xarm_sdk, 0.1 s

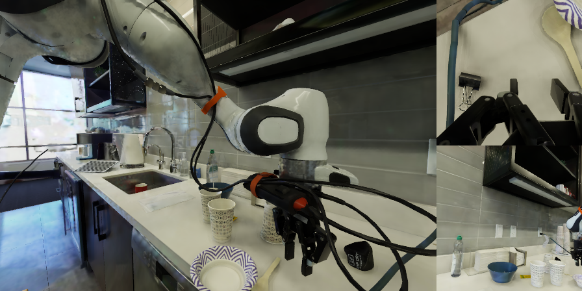R 484 -347 76, -2 -1 -100, 42 91 -1, 38. Camera 118 -462 346, 73 68 -8, 68 -73 0
arm.set_servo_cartesian([483.7, -347.2, 76.0, -179.1, -0.7, 155.0])
arm.set_gripper_position(385)

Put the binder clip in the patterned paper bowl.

arm.set_servo_cartesian([488.5, -367.7, 76.8, -178.8, -1.9, 184.4])
arm.set_gripper_position(389)
